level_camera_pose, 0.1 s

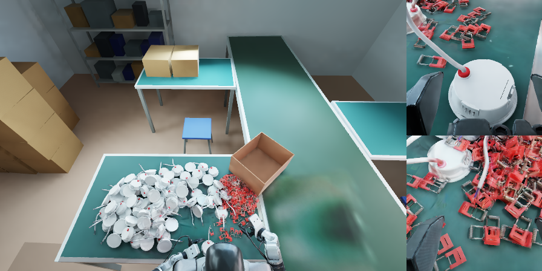R 208 1018 267, -49 61 62, 81 6 58, 76. L -1 1043 148, 87 36 35, 37 -1 -93, 75. Camera 1085, -1 76 65, 100 1 0
R552755317451561562581506558076 L500761287587536535537499407075

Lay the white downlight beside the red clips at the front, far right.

R549754317449560562579505561075 L498759287588536531533499406075
